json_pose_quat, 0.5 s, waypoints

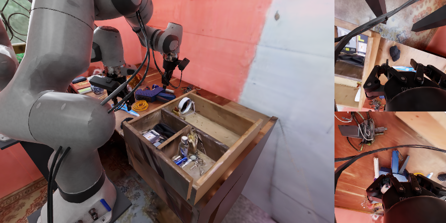R 632 -52 101, -6 14 -99, -93 -37 0, 45. L 302 -70 109, 0 0 -100, -22 98 0, 77. Camera -49 -660 538, 62 54 -57, 66 -75 1
{"right": {"position": [0.632, -0.052, 0.101], "rotation": [0.040, -0.825, 0.560, 0.062], "gripper": 0.045}, "left": {"position": [0.302, -0.070, 0.109], "rotation": [0.002, -0.109, 0.994, 0.000], "gripper": 0.077}}

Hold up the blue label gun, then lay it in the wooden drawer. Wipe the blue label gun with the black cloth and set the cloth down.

{"right": {"position": [0.634, -0.047, 0.082], "rotation": [0.041, -0.827, 0.557, 0.063]}, "left": {"position": [0.304, -0.077, 0.094], "rotation": [-0.002, -0.113, 0.994, -0.002], "gripper": 0.078}}
